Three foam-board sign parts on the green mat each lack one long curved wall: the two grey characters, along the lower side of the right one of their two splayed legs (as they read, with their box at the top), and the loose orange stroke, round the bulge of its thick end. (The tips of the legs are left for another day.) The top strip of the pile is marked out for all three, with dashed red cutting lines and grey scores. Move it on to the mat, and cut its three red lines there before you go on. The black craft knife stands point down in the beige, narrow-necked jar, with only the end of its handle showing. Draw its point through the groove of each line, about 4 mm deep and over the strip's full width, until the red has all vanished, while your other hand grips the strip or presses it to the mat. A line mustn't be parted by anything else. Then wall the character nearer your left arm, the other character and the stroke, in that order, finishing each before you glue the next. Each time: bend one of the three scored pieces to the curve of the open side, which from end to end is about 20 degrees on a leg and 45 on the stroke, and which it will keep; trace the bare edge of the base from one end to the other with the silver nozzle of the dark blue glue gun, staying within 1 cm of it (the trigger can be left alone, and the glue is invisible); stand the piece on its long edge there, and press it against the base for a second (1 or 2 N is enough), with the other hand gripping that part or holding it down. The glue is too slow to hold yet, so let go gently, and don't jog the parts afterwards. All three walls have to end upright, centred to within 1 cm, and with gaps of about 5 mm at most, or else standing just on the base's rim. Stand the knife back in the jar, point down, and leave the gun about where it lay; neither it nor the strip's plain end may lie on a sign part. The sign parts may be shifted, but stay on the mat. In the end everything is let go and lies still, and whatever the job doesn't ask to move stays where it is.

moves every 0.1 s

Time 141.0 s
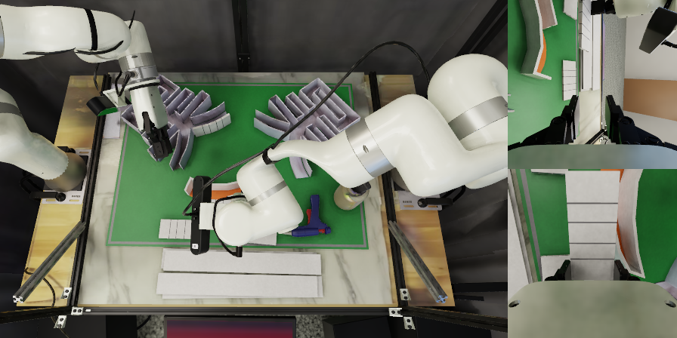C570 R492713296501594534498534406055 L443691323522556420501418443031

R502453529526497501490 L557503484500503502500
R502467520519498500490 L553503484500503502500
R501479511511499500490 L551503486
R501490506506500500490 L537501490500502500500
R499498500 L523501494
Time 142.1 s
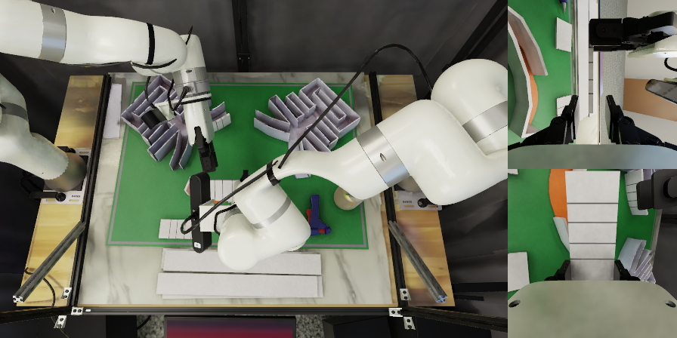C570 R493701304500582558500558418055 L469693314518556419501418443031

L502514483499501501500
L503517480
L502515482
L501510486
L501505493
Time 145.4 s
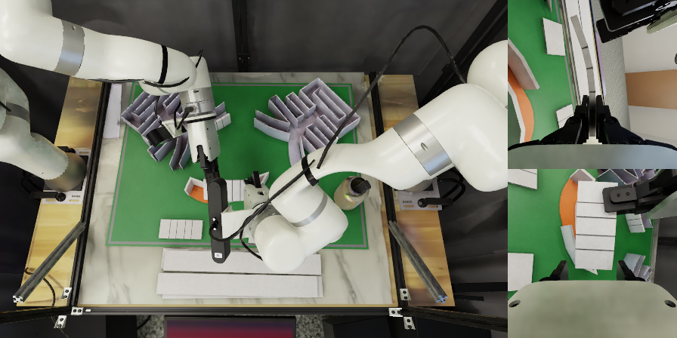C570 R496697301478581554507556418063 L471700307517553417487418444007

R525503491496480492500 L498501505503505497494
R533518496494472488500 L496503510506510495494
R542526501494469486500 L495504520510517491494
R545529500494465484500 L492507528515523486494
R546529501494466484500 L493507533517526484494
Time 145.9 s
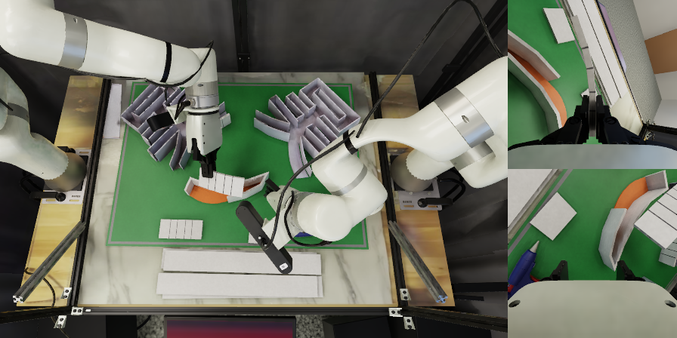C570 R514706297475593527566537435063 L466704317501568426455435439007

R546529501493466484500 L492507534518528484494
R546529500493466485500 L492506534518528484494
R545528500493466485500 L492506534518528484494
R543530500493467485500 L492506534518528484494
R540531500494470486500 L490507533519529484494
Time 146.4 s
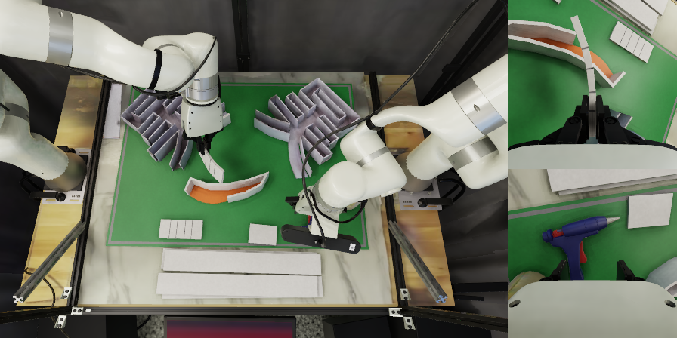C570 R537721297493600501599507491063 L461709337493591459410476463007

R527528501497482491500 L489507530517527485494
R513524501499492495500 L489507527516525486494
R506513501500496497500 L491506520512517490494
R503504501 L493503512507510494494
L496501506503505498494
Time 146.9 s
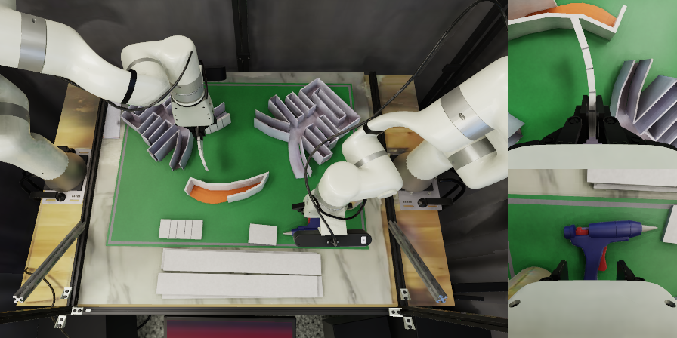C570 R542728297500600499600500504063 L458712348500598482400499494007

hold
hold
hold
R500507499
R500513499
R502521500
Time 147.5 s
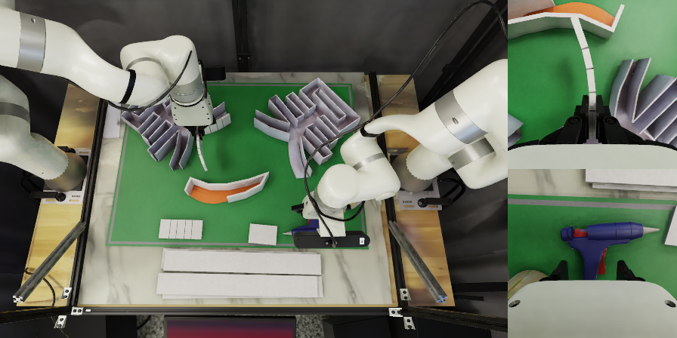C570 R541732296499600499600501504063 L457712349500598482400499495007

R502525500
R503522501
R503515501
R501507500
R501502500
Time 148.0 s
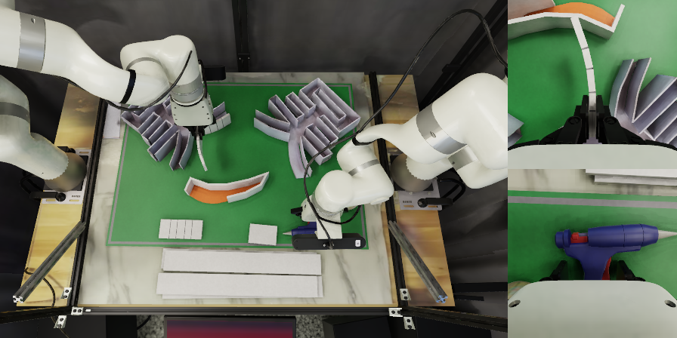C570 R542739297500600499600500504063 L457712349500598482400499495007

hold
hold
R500500500500500500460
R500500500500500500460
R500500500500500500469
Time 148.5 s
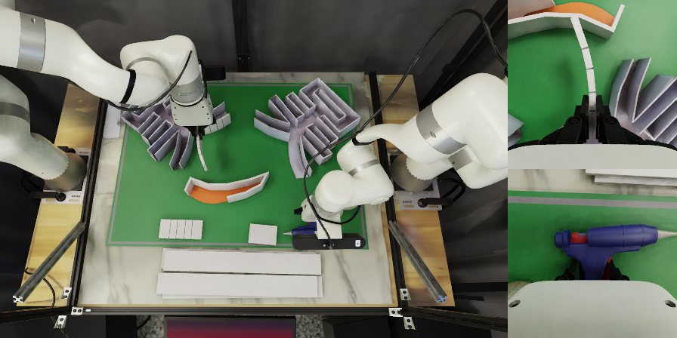C570 R542739297500600499600500504036 L457712349500598482400499495007

R500500500500500500486
R500500500500500500486
R500500500500500500486
R500490500
R500481500
R495467503498505499490
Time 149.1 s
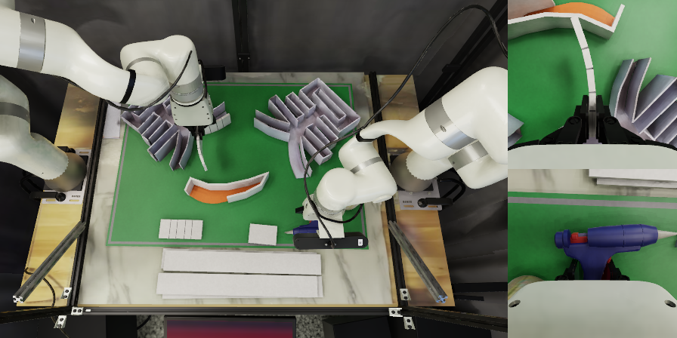C570 R543734297502600499600498502036 L457712349500598482400499495007

R494457508497511497490
R487464513495522494490
R485476519493531490490
R485483525492536487490
R483485527491539486490
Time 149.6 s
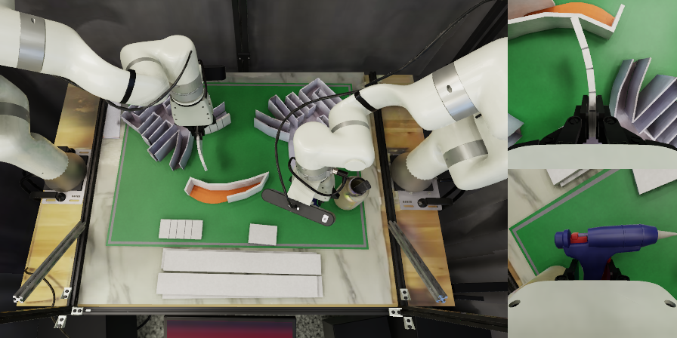C570 R539720307517597482584476452036 L457712349500598482400499495007

R482487528491540486490
R482486528491540485490
R483486528491539485490
R482487529492539486490
R484487529492540485490
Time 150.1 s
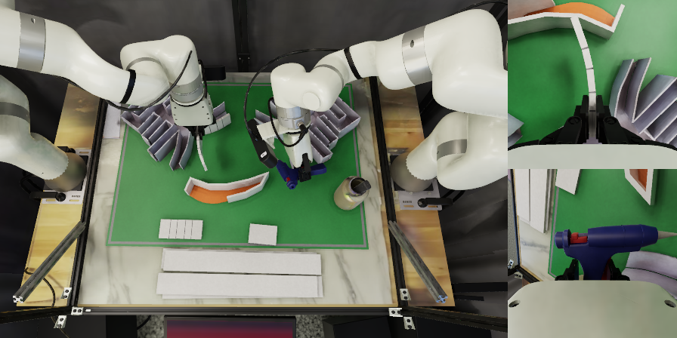C570 R530712321518585451516448416036 L457712349500598482400499495007

R484487529491540485490
R485488528492536487490
R486490526493533487490
R490493518494524491490
R494495512497515495490
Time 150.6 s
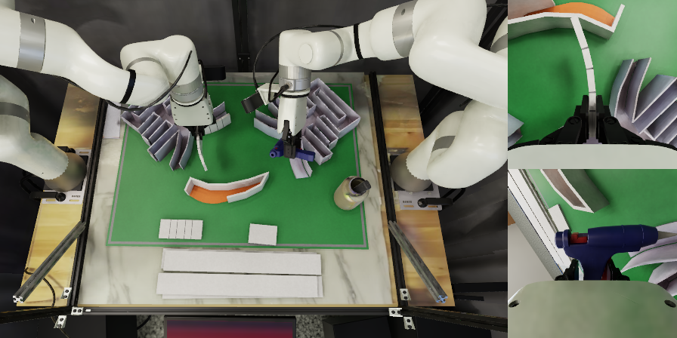C570 R523707333501575434456441433036 L457712349500598482400499495007

R498497506499507497490
hold
hold
hold
R500509500
R500518500
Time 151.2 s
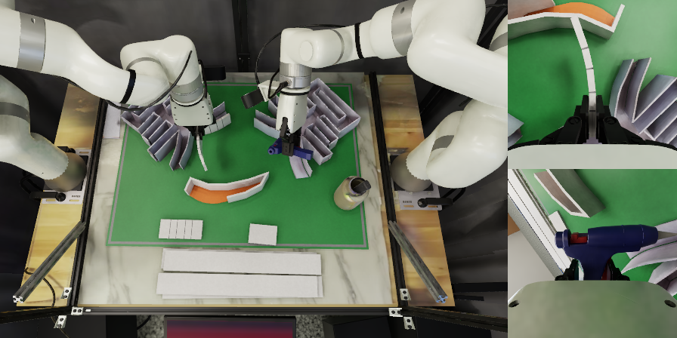C570 R523709334500575433453441434036 L457712349500598482400499495007

R501529499
R501535499
R503528498
R502519498
R500509494
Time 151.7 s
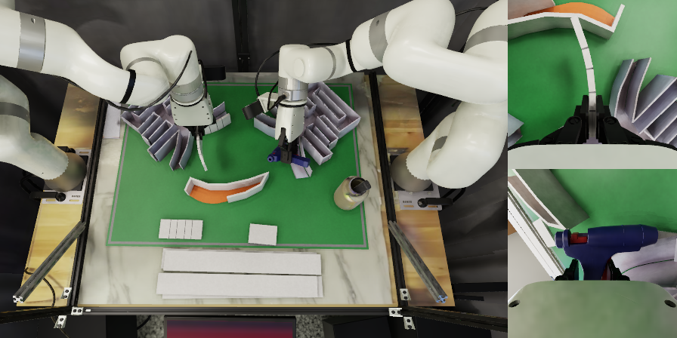C570 R523722334500574433453441434036 L457712349500598482400499495007

R501502488
R501499484
R501500481
R502500480
R502500481
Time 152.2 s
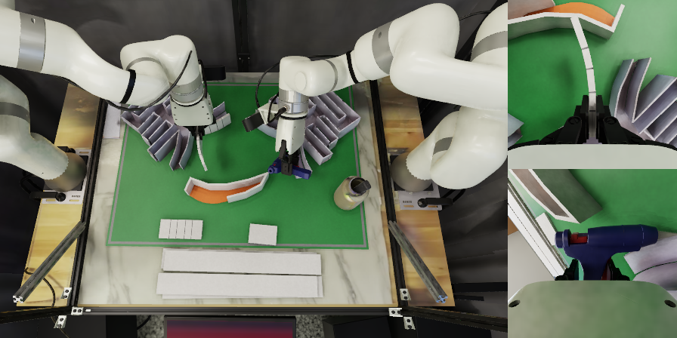C570 R523722324500574433453441434036 L457712349500598482400499495007

R503500481
R503500481
R504500481
R505501481
R506501481
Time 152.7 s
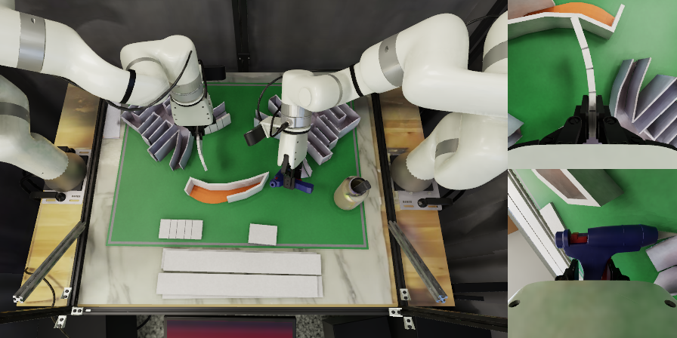C570 R525722314500574433453441435036 L457712349500598482400499495007

R506500481
R506500481
R507500481
R507500484
R506500487
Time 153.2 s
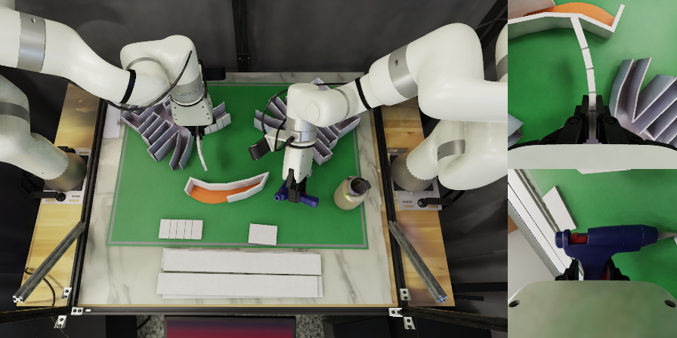C570 R527722305500574433453441434036 L457712349500598482400499495007

R504500493
R502500498
hold
hold
R500491500
R500481500
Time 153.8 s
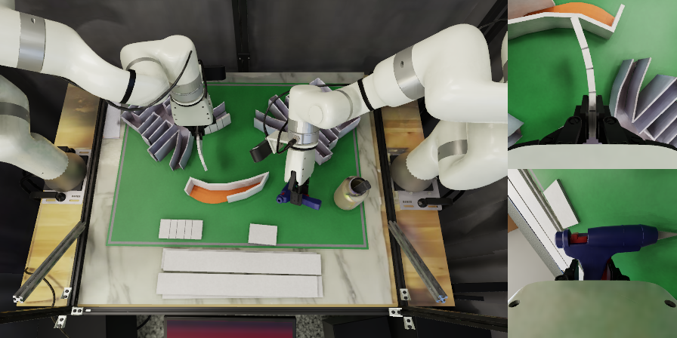C570 R529719304501574433452441435036 L457712349500598482400499495007

R498467501
R498458501
R499469500502493505490
R501483499503486507490
R505498496505477509490
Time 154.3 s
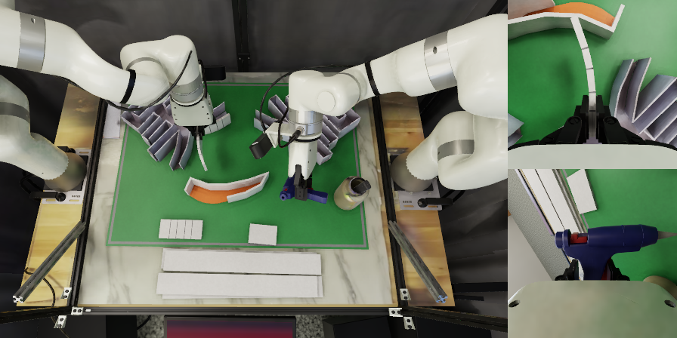C570 R530706303506577436469441426036 L457712349500598482400499495007

R506508495507468513490
R509514494508464514490
R509514494509462515490
R510514494509462514490
R509515494508462514490
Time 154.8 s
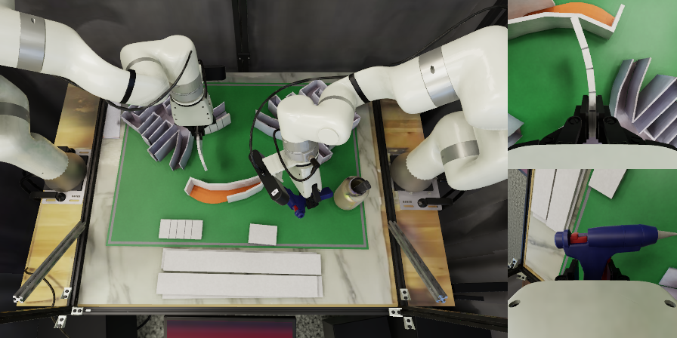C570 R535714301520590461543456421036 L457712349500598482400499495007

R510515493508461515490
R511515493509461515490
R511515493509462514490
R512516493509462514490
R512517494508464513490
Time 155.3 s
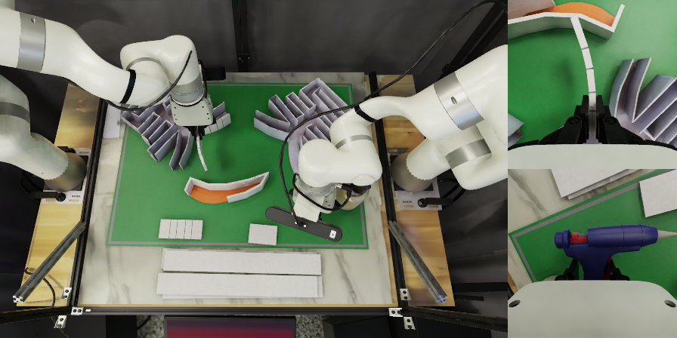C570 R539722298510599490595488473036 L457712349500598482400499495007

R512518495508467512490
R509529497506477508490
R508540498503486504490
R508537501502493501490
R506527502
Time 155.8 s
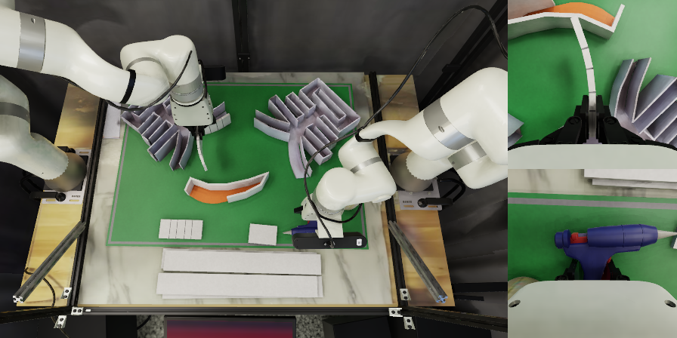C570 R541737297499600499600501504036 L457712349500598482400499495007

R502513501
R502504501
hold
hold
R500500500500500500534
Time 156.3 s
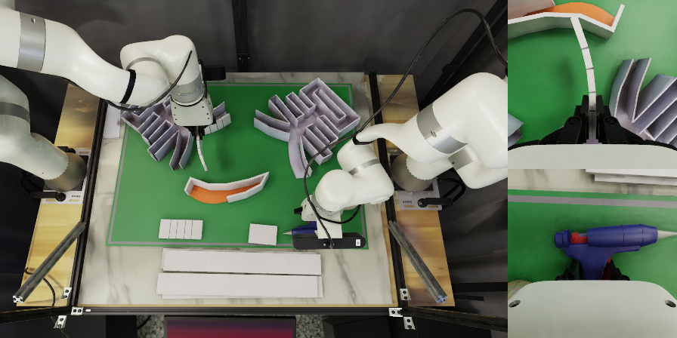C570 R542739297500600499600500504039 L457712349500598482400499495007

R500500500500500500534
R500491500500500500527 L504500500
R500482500500500500509 L508501500
R498463499 L513501500
R498449500 L517501500
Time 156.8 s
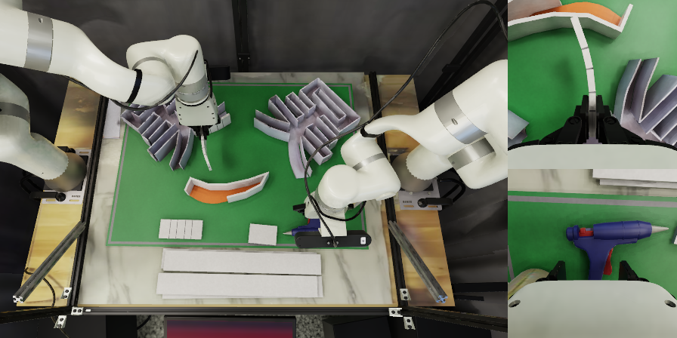C570 R544732297502600500600498504068 L460712349500598482400499495007

R496438504499495503500 L525501500
R499435510500489503500 L530502499
R501443522500478504500 L534502499
R503453532500468505500 L536502500
R508470538501466504500 L537502500
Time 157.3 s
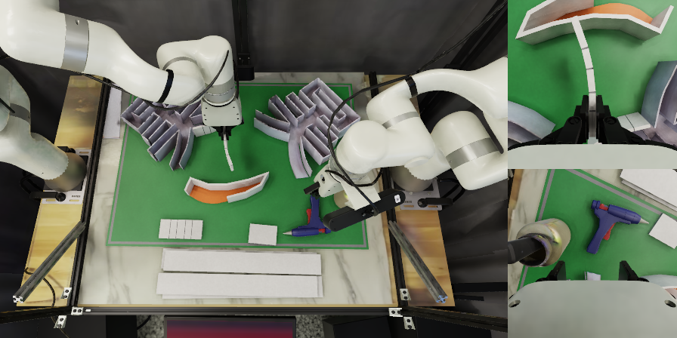C570 R545701309497600500589503546068 L478712349500598482400499494007

R509481539501465504500 L537502500
R511490540501465504500 L537502500
R510493540501465504500 L537502500499500499494
R511496540502465504500 L537502500
R511496539501465504500 L537502500
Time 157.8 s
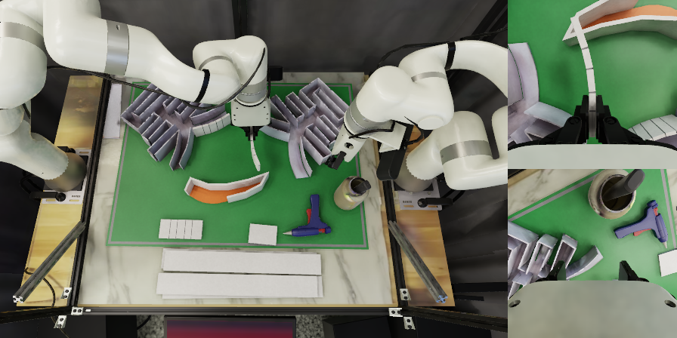C570 R549695331490599498533506594068 L497713349500598481400499494007

R512497539501466503500 L538502500
R511497539502467503500 L538502500
R506498523501481502500 L523502500
R506503524500481502500 L521502500
R509507534501468503500 L527501500
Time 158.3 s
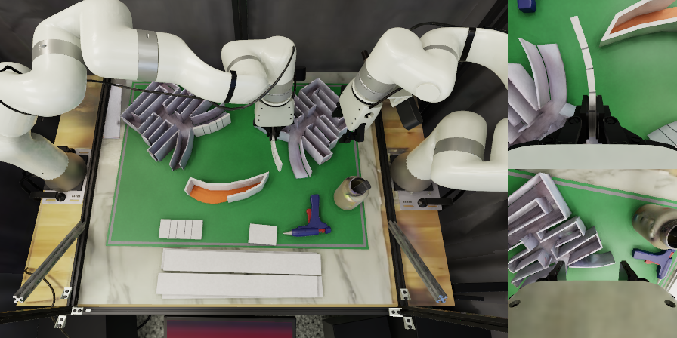C570 R553695348487599493476503597068 L511714349500598481400499494007

R507506523501481501500 L519502500
R507518521501483501500 L515501500
R509530530501471503500 L517500500500499500494
R510545523500479500500 L516501500
R507553514500488499500 L512501500
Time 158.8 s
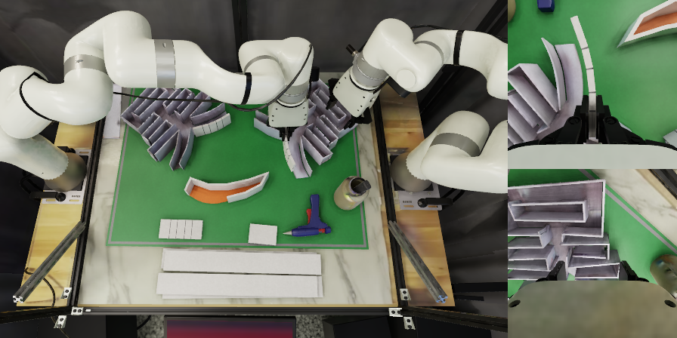C570 R555709361485598491438498578068 L519714349500598481400499493007

R507543504499494498500 L507500500
R506529499 L502501500
R502514499
R502505498
hold
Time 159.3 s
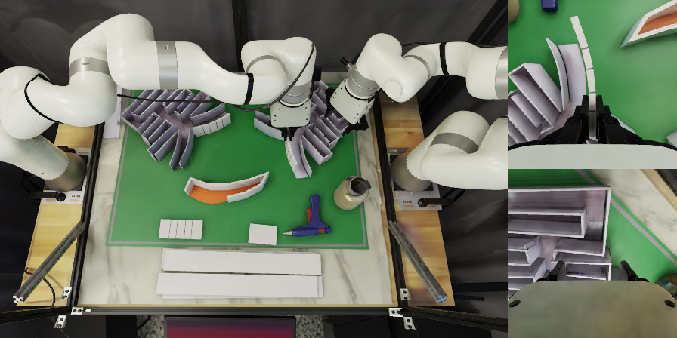C570 R557719362487599489436500577068 L520715349501598481400499493007

hold
R500508500 L501509499
R500515500 L501518499
R502521498 L499532500
R502522499 L499540500500501500494
R503516498 L497534499
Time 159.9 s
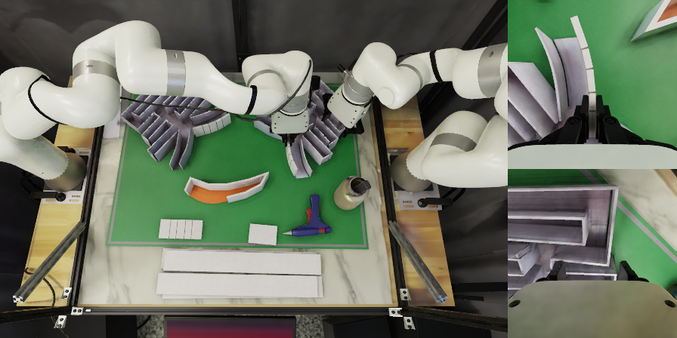C570 R556726362487599490436499577068 L522725350502598481400501494007

R502510498 L497524498
R501505499 L502512500
R500500500500500500500 L500500500
R500500500 L500500500
hold
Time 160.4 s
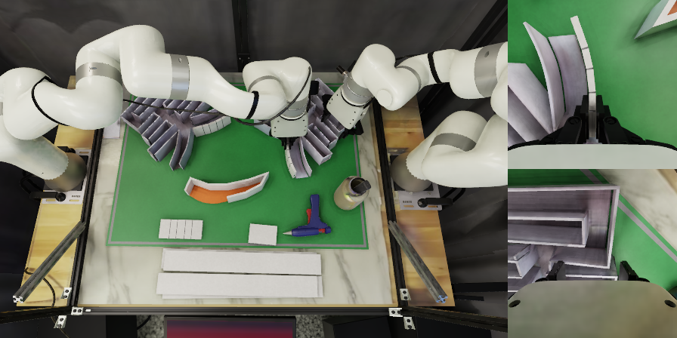C570 R556728362487599490436499577069 L522731350502598481400501495007

L499503500
hold
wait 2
R502501499 L501501500
R503501498 L501502499
R503503498499500499500 L502502499
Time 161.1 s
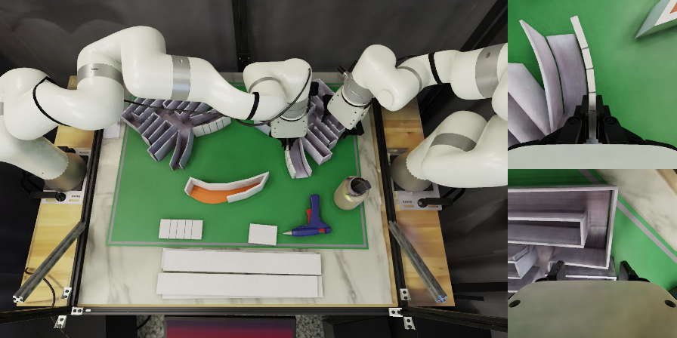C570 R557728362486599490436499577069 L522732350501598481400500494007

R502505498 L503501500
R502504498 L503501500
R500500500500500500500 L500500500
R500500500 L500500500
R500503499
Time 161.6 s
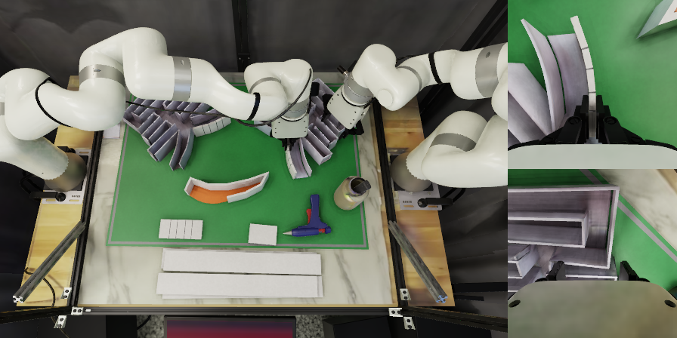C570 R556728362486599490436499577070 L522732350501598481400500494007

hold
hold
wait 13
L501500500
L502500500
L503500500
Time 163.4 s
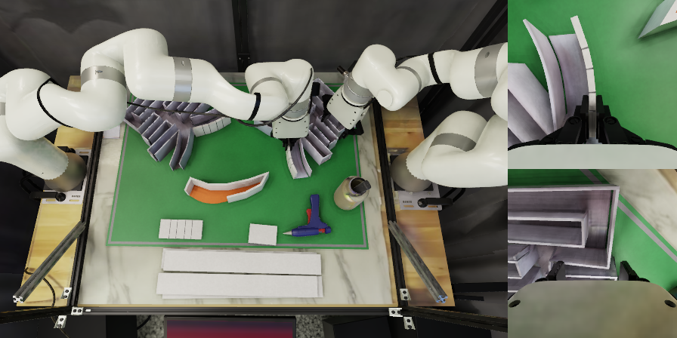C570 R556728362486599490436499577070 L523732349501598481400500494007

L503499501
L502499501
L502499500
hold
R501500500
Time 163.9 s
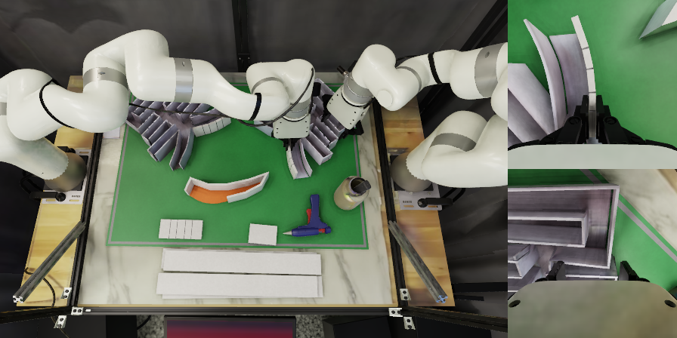C570 R556728362486599490436499577070 L523732349501598481400500495007

hold
hold
hold
hold
hold
R500501500
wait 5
R501500499
L500500500500500500516
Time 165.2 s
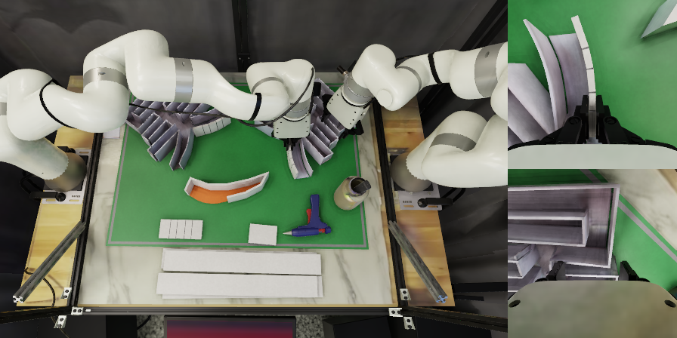C570 R556728362486599490436499577070 L523732349501598481400500495007

L500500500500500500516
L500501500500500500513
hold
L499494500
L499488500
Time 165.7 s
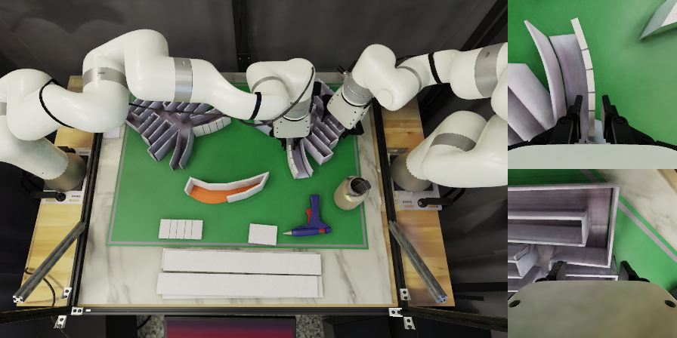C570 R556728362486599490436499577070 L523731349501598481400500495021

R500495500 L499473500499499501500
R500489500 L498463500
R495479500 L485462496495489503500
R491471498501502501500 L468467491489480508500
R476479489501504501500 L453472489485475513500
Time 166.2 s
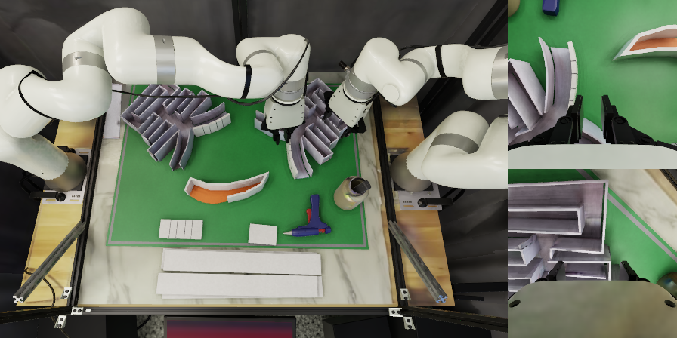C570 R554720359487599490438500579070 L513714346497595468404488473021

R463490479501506500500 L446475486483471515500
R455498469501507498500 L442476485483471515500
R447500464501508498500 L441476485483471515500
R445501462501509498500 L441476485483470516500
R444501462501509498500 L442476485483470516500
